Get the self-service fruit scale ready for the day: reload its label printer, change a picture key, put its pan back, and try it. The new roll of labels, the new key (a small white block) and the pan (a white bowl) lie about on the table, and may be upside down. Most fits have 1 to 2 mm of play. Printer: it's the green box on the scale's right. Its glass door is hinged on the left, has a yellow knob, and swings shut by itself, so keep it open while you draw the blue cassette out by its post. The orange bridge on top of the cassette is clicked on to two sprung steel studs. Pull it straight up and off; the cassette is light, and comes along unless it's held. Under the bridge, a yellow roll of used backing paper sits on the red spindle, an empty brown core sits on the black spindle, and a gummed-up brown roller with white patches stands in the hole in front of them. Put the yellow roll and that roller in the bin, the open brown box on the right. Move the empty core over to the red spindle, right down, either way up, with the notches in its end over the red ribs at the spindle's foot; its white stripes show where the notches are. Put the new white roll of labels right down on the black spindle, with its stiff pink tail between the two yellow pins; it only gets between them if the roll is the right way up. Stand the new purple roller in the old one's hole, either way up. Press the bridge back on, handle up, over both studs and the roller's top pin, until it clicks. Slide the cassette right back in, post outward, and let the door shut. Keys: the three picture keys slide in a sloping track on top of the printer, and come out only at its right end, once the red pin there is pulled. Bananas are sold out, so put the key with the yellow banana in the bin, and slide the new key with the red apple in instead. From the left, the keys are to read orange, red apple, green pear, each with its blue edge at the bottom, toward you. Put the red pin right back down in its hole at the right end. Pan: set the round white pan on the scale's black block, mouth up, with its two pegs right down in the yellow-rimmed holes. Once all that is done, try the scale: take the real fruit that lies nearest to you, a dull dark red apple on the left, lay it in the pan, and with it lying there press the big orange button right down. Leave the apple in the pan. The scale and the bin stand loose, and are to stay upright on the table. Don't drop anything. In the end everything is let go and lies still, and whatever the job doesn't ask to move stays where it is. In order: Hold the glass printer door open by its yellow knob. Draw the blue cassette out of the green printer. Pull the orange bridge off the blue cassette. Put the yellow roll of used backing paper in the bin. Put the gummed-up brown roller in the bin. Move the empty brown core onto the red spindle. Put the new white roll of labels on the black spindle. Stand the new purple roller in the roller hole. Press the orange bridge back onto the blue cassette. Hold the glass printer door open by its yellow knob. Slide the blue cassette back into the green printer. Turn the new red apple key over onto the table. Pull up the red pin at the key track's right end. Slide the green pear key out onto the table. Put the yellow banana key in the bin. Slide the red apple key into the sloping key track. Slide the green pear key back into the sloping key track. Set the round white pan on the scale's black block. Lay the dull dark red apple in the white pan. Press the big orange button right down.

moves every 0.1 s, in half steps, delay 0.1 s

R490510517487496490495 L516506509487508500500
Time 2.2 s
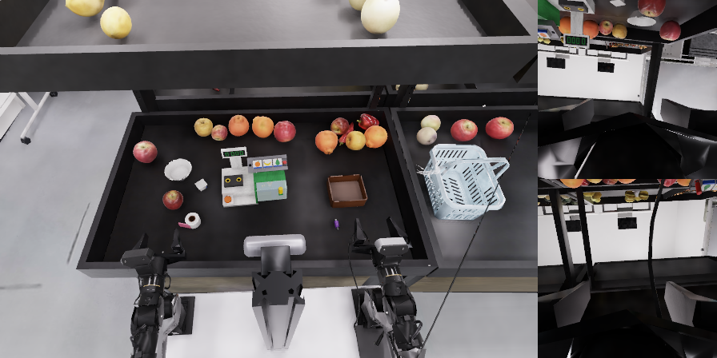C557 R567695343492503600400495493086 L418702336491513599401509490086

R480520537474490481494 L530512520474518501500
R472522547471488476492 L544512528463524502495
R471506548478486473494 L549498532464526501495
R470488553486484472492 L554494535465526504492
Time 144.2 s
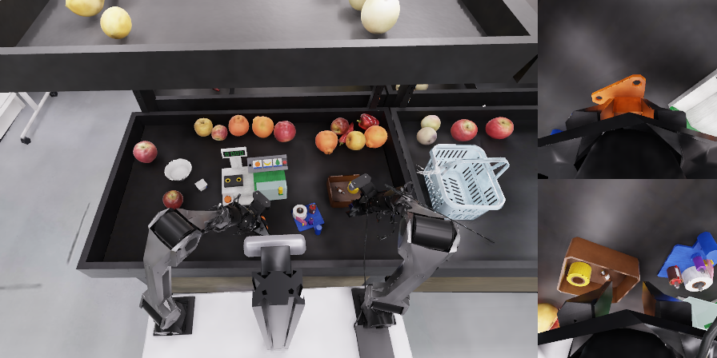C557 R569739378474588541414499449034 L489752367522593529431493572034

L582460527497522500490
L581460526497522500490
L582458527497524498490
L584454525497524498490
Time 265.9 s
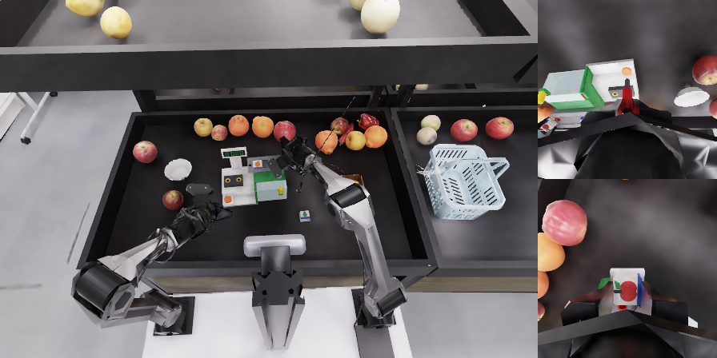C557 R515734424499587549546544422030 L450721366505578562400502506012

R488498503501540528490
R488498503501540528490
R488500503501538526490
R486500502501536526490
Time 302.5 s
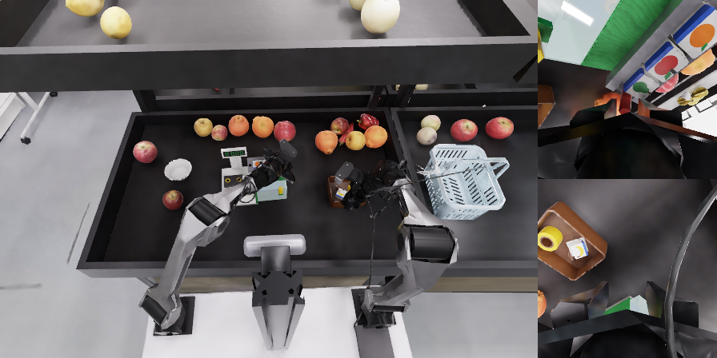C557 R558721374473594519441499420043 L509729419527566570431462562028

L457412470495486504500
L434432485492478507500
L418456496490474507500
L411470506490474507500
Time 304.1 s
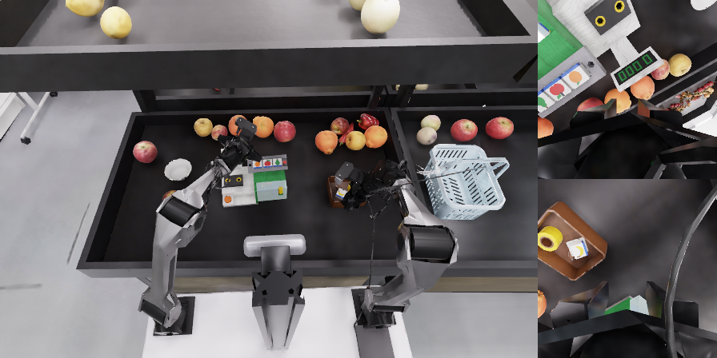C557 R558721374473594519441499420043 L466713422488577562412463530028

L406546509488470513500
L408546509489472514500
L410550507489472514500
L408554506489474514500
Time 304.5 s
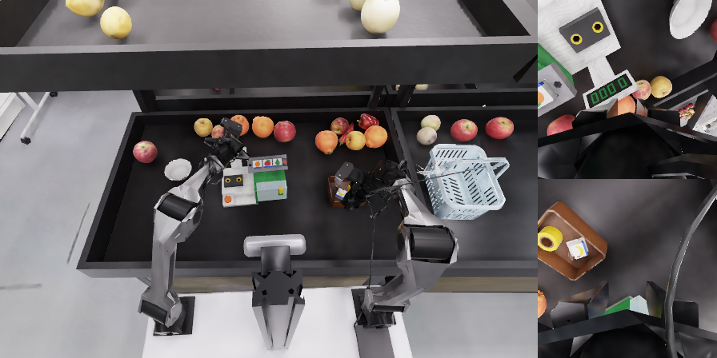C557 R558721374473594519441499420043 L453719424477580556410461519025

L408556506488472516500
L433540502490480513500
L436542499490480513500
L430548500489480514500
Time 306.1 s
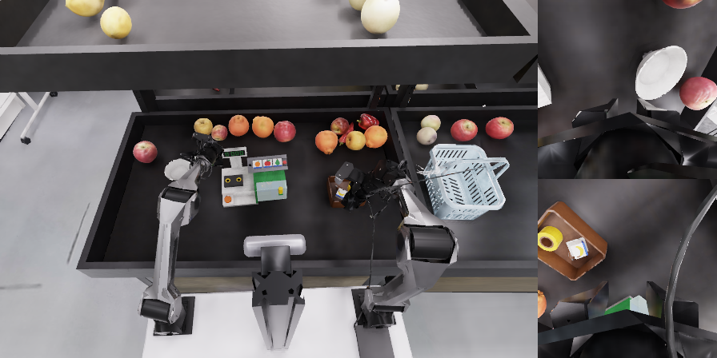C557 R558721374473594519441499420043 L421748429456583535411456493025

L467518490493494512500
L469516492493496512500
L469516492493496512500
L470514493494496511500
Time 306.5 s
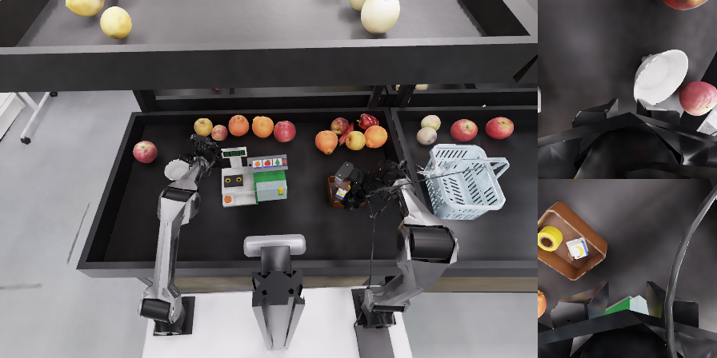C557 R558721374473594519441499420043 L419751430455583534411455492025

L472514494494498511500
L474512495494498511500
L476508492494498511500
L480504490494498511500
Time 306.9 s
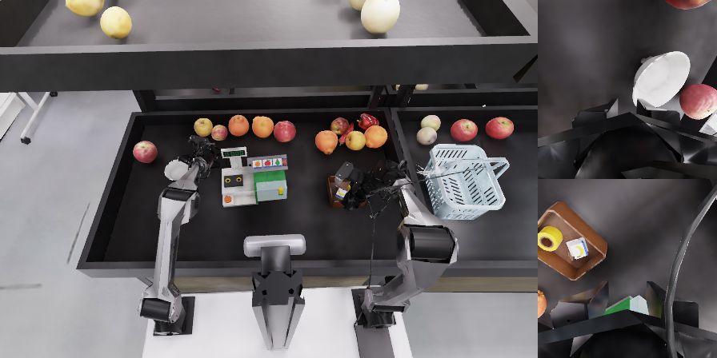C557 R558721374473594519441499420043 L418753430455583533411455491025

L481500488494498511500
L483500490494500511500
L483500490494500511500
L483500490494500511500
L484500488496498509500
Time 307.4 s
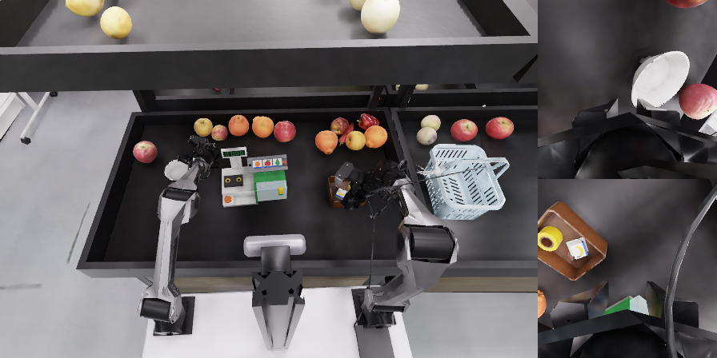C557 R558721374473594519441499420043 L417753431453582534412453492025

L488502489495498506500
L493504490495498504500
L496504492
L499502494
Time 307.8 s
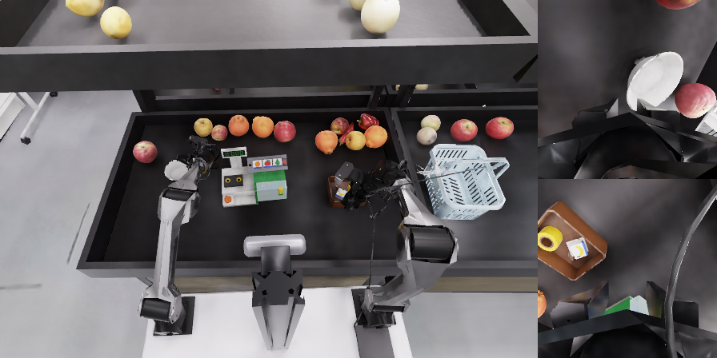C557 R558721374473594519441499420043 L416753430451581532413451492025

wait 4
L495510504
L488520509
L483526512
L484524515
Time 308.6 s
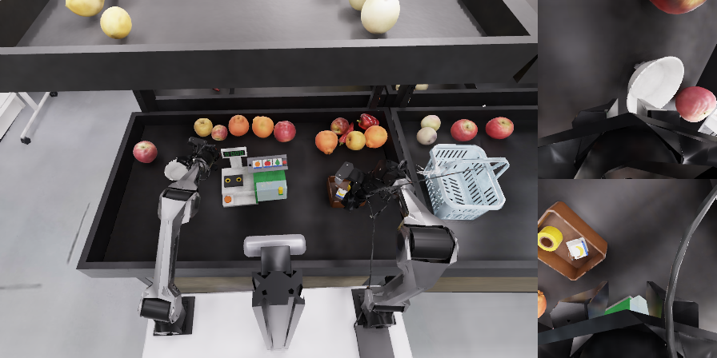C557 R558721374473594519441499420043 L414756429451582530414450493025

L487516518
L494506515
L497504518
L497504518
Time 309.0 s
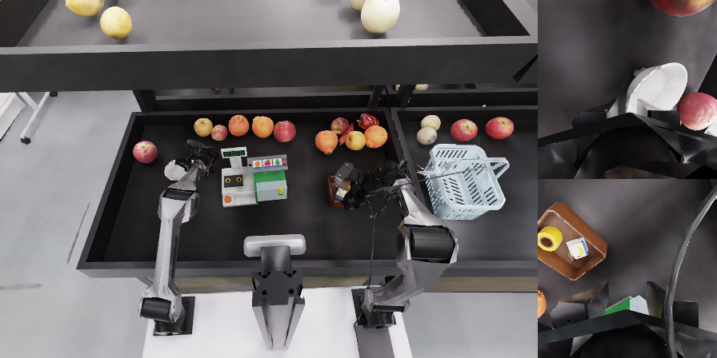C557 R558721374473594519441499420043 L412759429450582529414450493025

L494506518
L493508520
L494504518
L498500516
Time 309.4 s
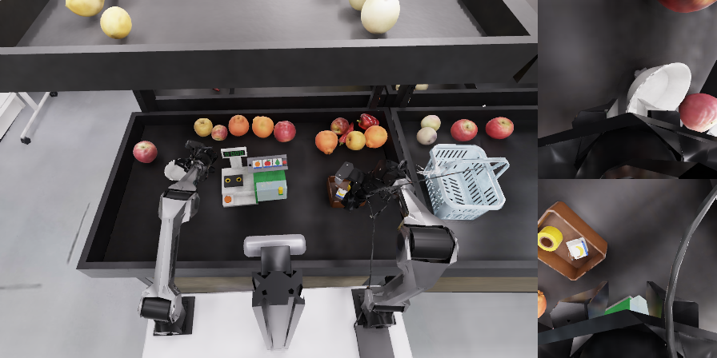C557 R558721374473594519441499420043 L410761430450582529414450493025

L500496513
L503494512
L503492512
L503492512
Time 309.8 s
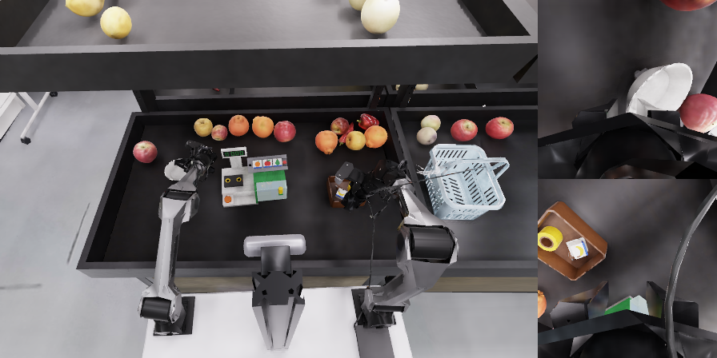C557 R558721374473594519441499420043 L410762431450582529414450493025

L502492511
L501496506
L500498503
hold
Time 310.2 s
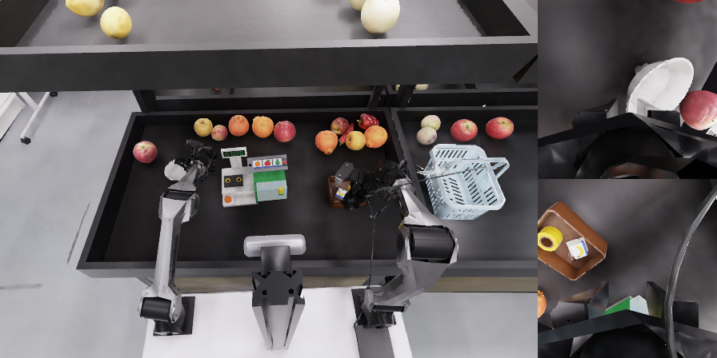C557 R558721374473594519441499420043 L411761432451581531413451493025

hold
hold
L500500500500500500476
L498500499500500500476
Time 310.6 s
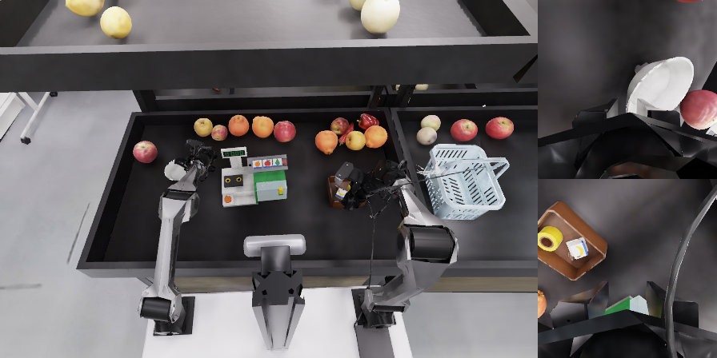C557 R558721374473594519441499420043 L411761432451581531413451493010

L500500500500500500490
hold
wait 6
L501488496500512500497
L501478488499526502497
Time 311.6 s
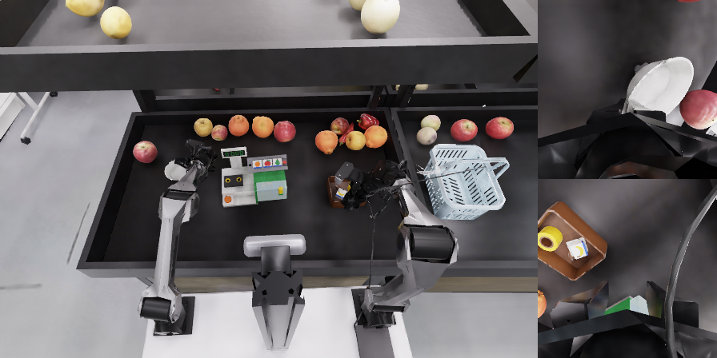C557 R558721374473594519441499420043 L411761432451581531413451493004

L501480486499538502497
L501480488502546501497
L499484492504548501497
L499486492504548501497
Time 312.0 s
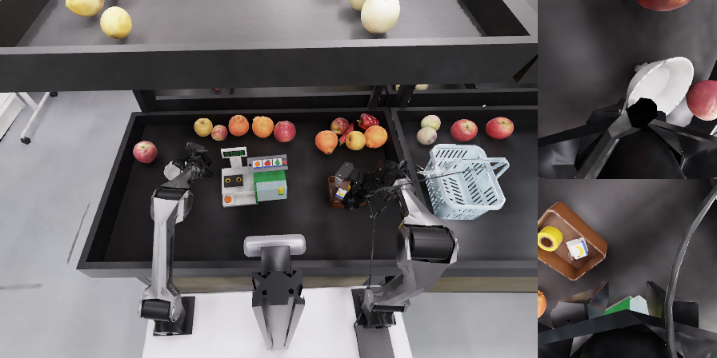C557 R558721374473594519441499420043 L410759428460582540414451514004

L499490492504548501497
L502490491503548500497
L502494494503546500497
L502496494504542498497
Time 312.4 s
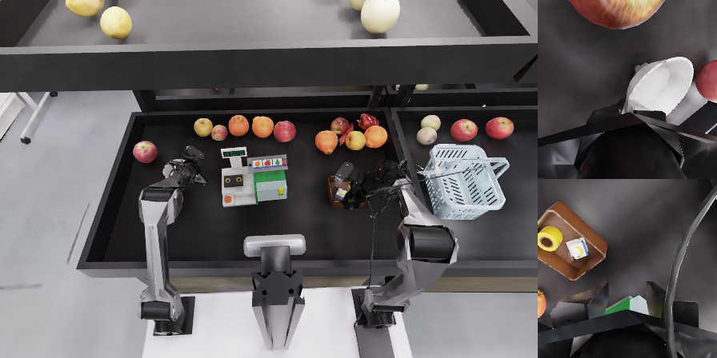C557 R558721374473594519441499420043 L409759425470582548420451534004

L504496498505530496497
L506500502505518496497
L510504507504508495497
L511506508505502494497
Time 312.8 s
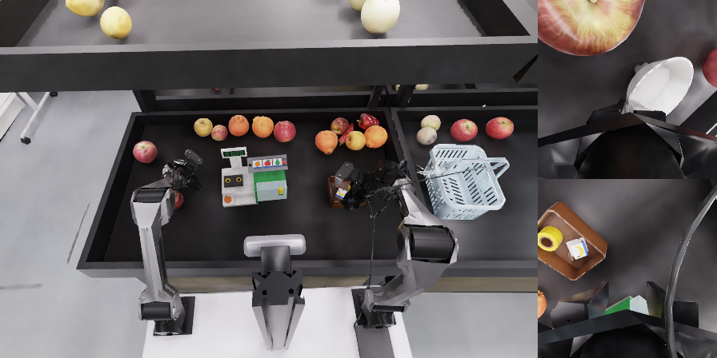C557 R558721374473594519441499420043 L408760424478582552427450547004

L511506508505500494497
L510506507503500492497
L509508504503498492497
L509506504503498492497
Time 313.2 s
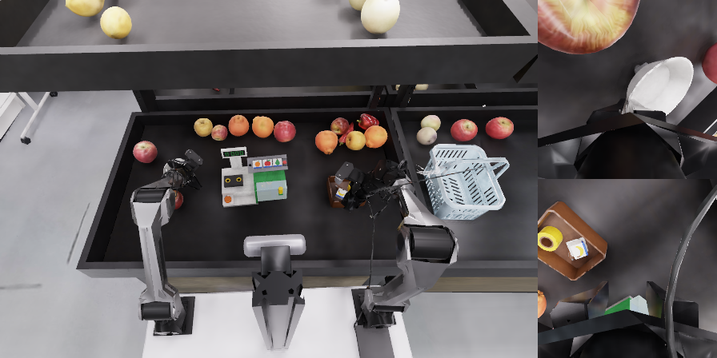C557 R558721374473594519441499420043 L408760424478582554428449548004

L509506504502496491497
L510506503502498491497
L508504503502498494497
L506502505
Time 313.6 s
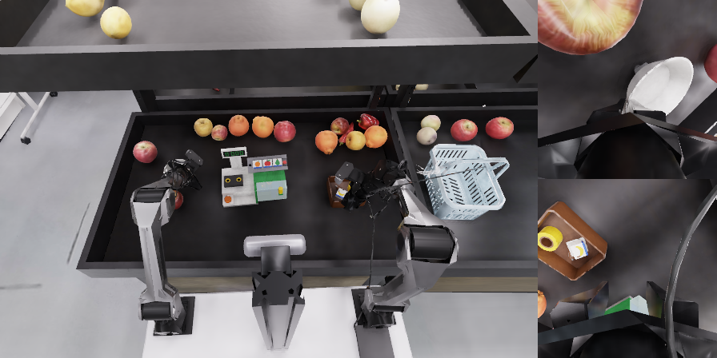C557 R558721374473594519441499420043 L409761424480582554427451547004

L506502502
L504502501
L504502501
hold
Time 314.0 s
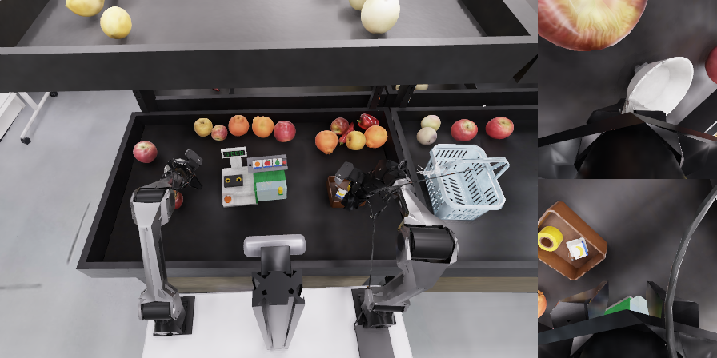C557 R558721374473594519441499420043 L409761425480582554426451546004

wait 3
L503502500500502500516
L500502500500502500516
L500502500500500500511
hold
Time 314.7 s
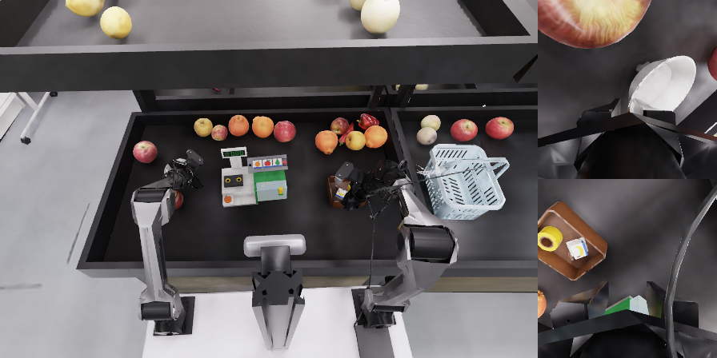C557 R558721374473594519441499420043 L410761425481582554426452546019

L496496499
L496496499
L494504495487492508500
L494510491476486512500
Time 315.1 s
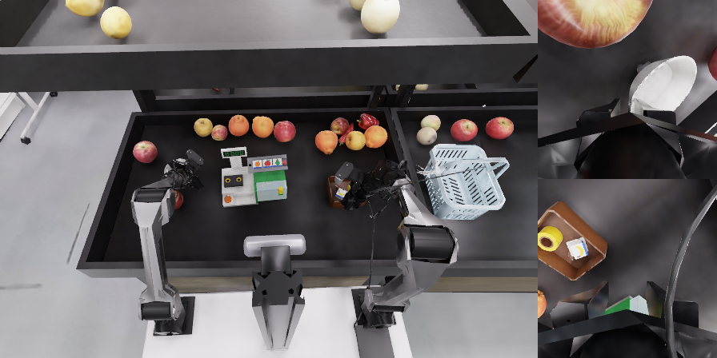C557 R558721374473594519441499420043 L409761425479582554426451546019

L495516486468482516500
L497522480465480516500
L494518481473484512500
L493516480473484512500
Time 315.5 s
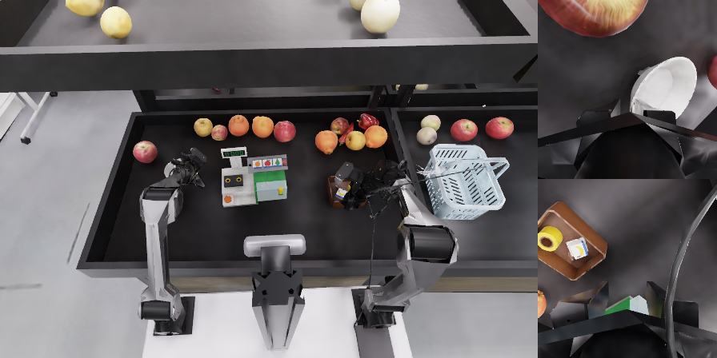C557 R558721374473594519441499420043 L410763424468587538426452547019

L492516481472482514500
L492512481473484512500
L494508481481490508500
L493504482489494504500
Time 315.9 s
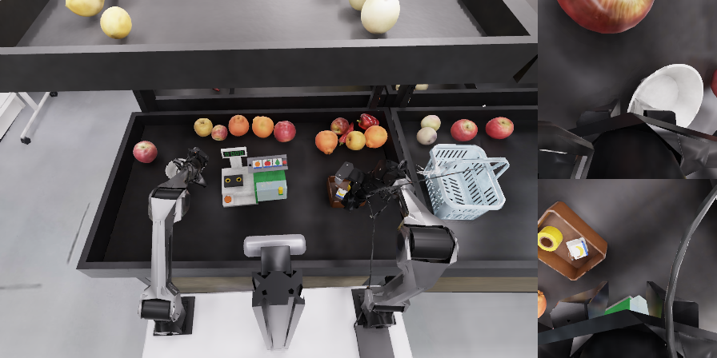C557 R558721374473594519441499420043 L409766423461588526425453547019

L494500488493498502500
L493498490495498504500
L493498490495498504500
L493500492
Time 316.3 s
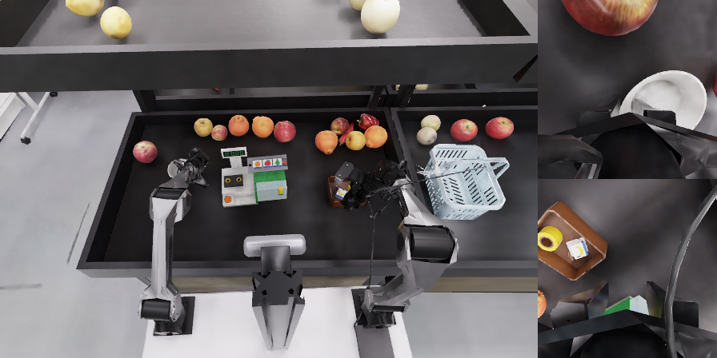C557 R558721374473594519441499420043 L409766422461589525425454547019

L496500495
hold
hold
hold
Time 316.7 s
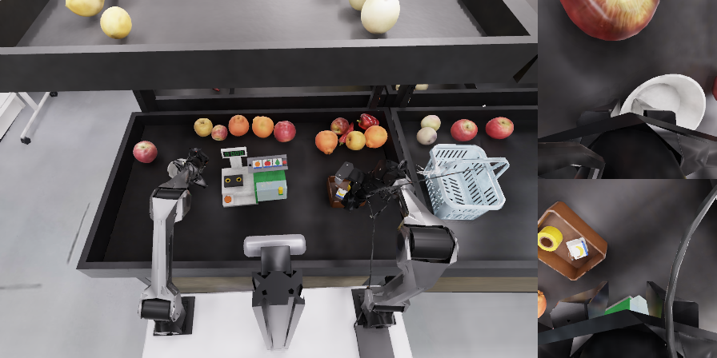C557 R558721374473594519441499420043 L409766422460589523425454547019

hold
L499494502502502501500
L498486506
L498482509504500501500
L499476512507500500500
L498472513507500500500
L499466514509500502500
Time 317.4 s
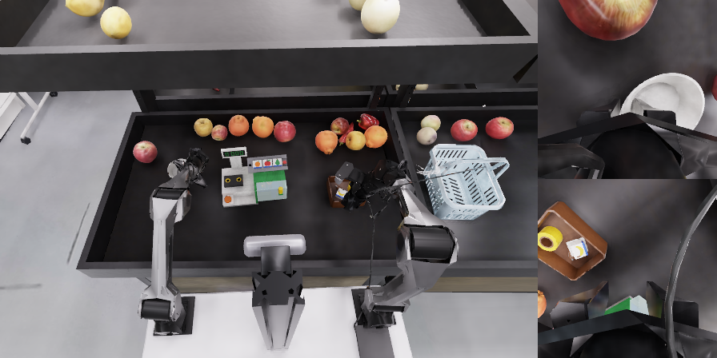C557 R558721374473594519441499420043 L409765422460588524425453547019

L498470513509500502500
L497476510507500500500
L498484509
L498488506
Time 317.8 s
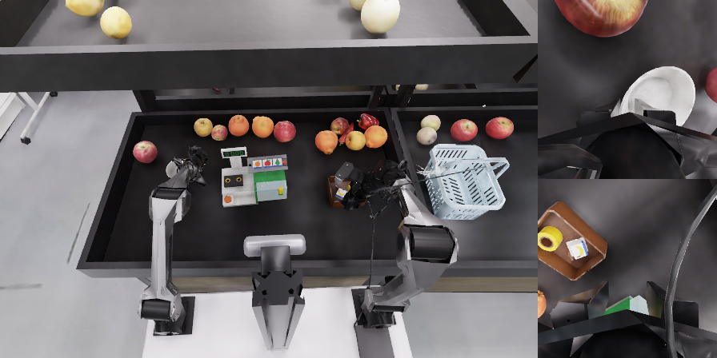C557 R558721374473594519441499420043 L409762423459588526426452547019

L498488506
L499488504
L498490503
L498492503
hold
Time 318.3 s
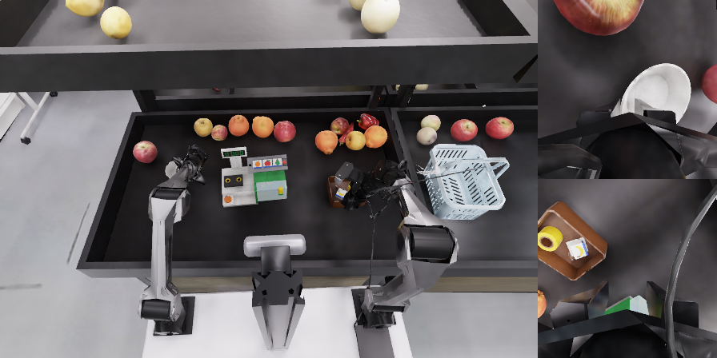C557 R558721374473594519441499420043 L409761424459587527425451546019

hold
hold
hold
hold
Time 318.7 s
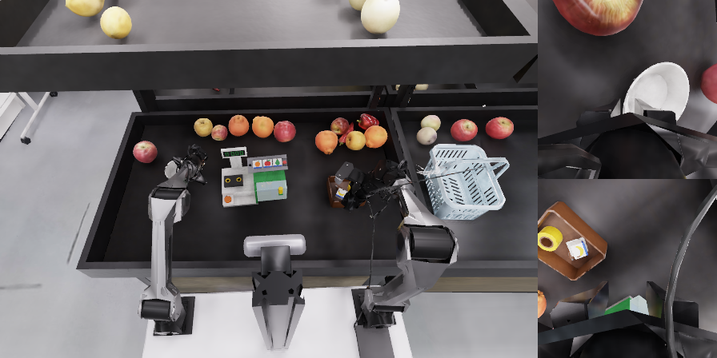C557 R558721374473594519441499420043 L408761424459587527426451546019

hold
hold
hold
hold
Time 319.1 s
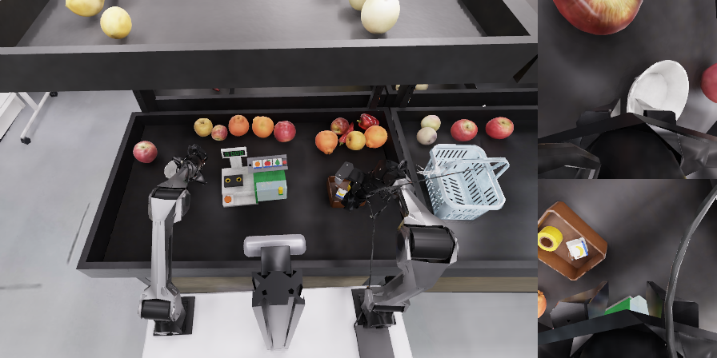C557 R558721374473594519441499420043 L409761424459587527426451546019

hold
L500500500500500500482
L500500500500500500482
L500500500500500500494
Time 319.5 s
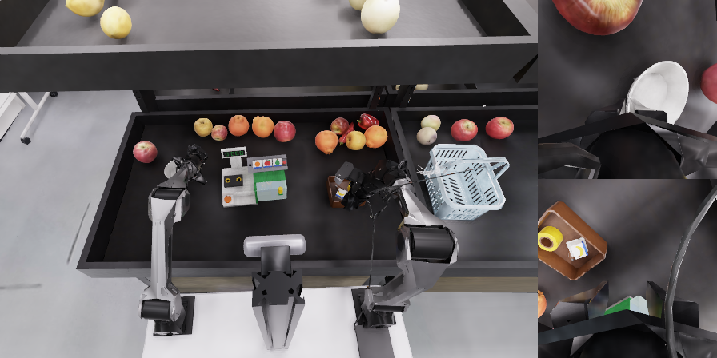C557 R558721374473594519441499420043 L408761424459587527426451546004

L501504498
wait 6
L500474500
L500444500
L500420497
L498400499
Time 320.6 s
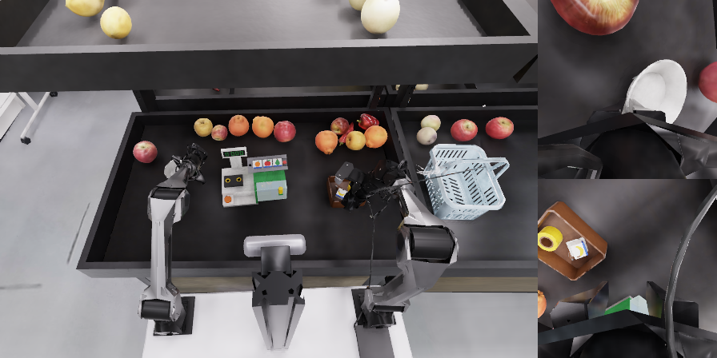C557 R558721374473594519441499420043 L408758424460587527426452546004

L519408484500514500497
L538424466498528499497
L557448450498542499497
L571464448500550497497
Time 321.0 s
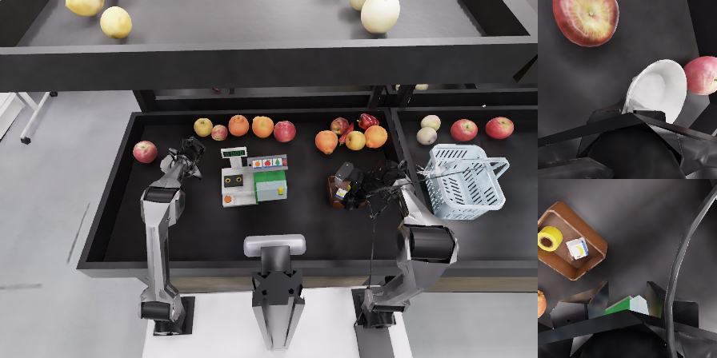C557 R558721374473594519441499420043 L410745420462588528429452552004

L556478469500536497497
L554480471500536497497
L558478463500540497497
L547484470501532496497
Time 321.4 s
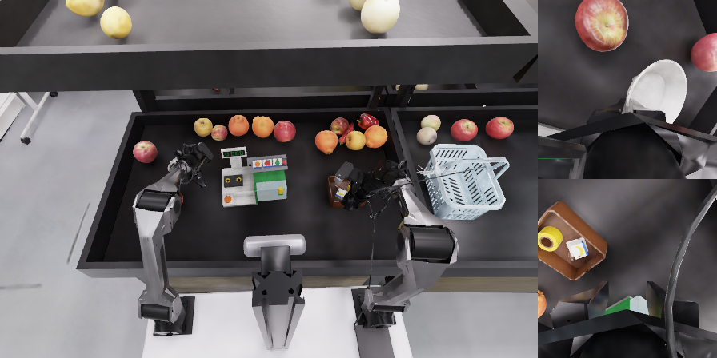C557 R558721374473594519441499420043 L419741411470589535443454568004

L554484468501534496497
L562482461499540494497
L552486471501532496497
L558486469499536494497
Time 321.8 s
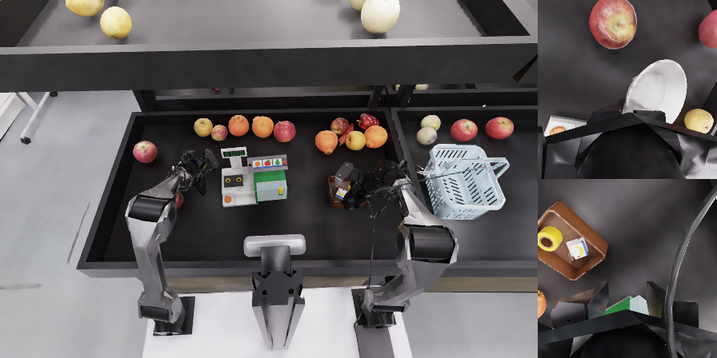C557 R558721374473594519441499420043 L425738404477590538455456577004

L563486462500538493497
L552492471499532494497
L557492478499534494497
L562490481499538494497
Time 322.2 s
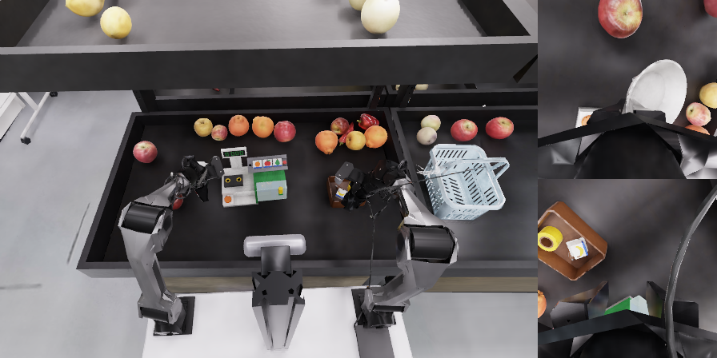C557 R558721374473594519441499420043 L433735398486591540471458586004

L571490496500546493497
L575492514499550492497
L574492528499552492497
L575490536500550490497
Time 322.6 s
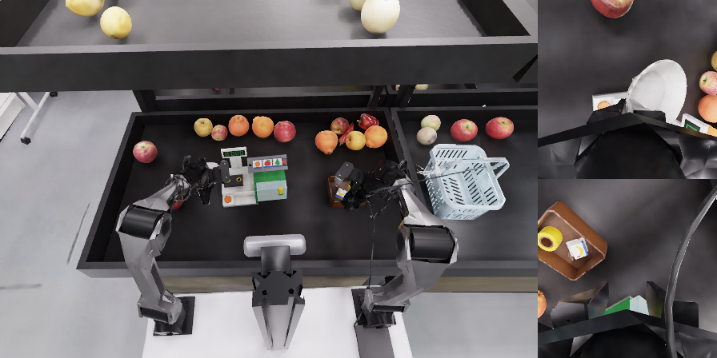C557 R558721374473594519441499420043 L442732397499591540494460591004

L572496531499546492497
L564502525496540492497
L556502522496534492497
L542504517498522493497
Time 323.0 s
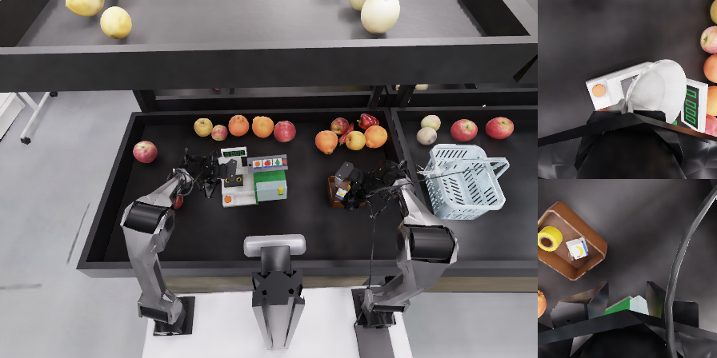C557 R558721374473594519441499420043 L450731401510592537515461591004

L533512512499512492497
L529518512499506492497
L526522512499504492497
L526522512502504491497
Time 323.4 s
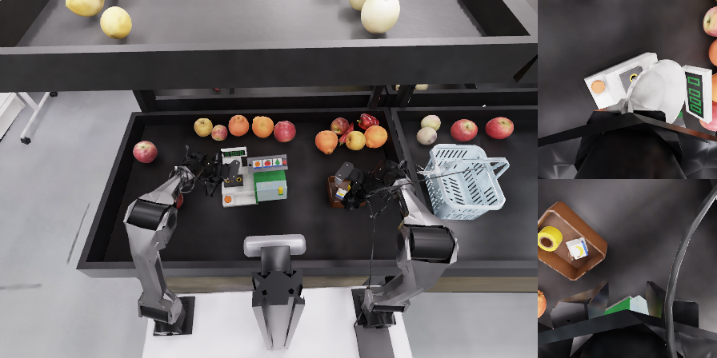C557 R558721374473594519441499420043 L451733401512593535521463591004

L526520515502504491497
L528520516504504491497
L525518514502502491497
L523512512502500491497
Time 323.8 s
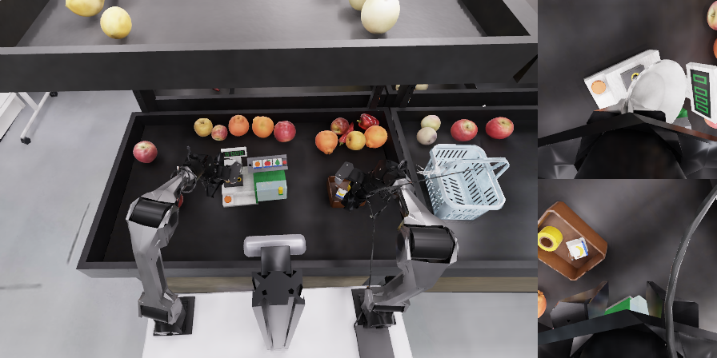C557 R558721374473594519441499420043 L452735401513593535524463590004

L522508511502498491497
L522506511502498491497
L522504511503498490497
L522504511503498490497
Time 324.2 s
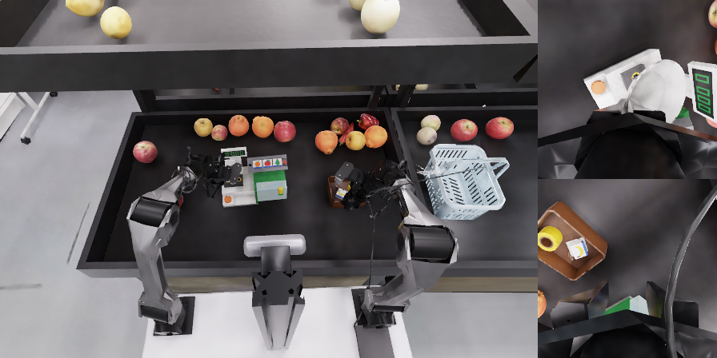C557 R558721374473594519441499420043 L453736401514593534524463590004

L517502510503498492497
L510500507
L506498505
L502498504
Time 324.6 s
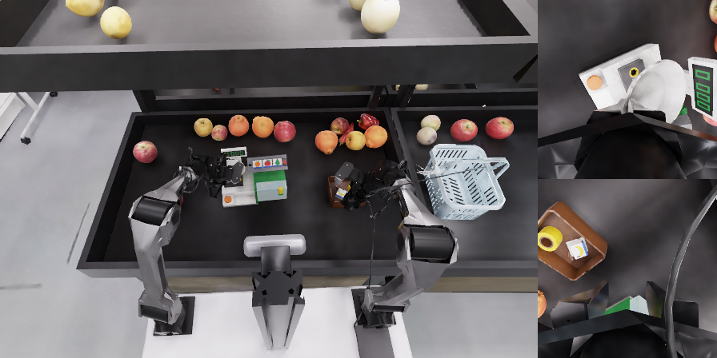C557 R558721374473594519441499420043 L455737402516592535522462590004

hold
hold
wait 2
L499512504500502500497
L498520509497504500497
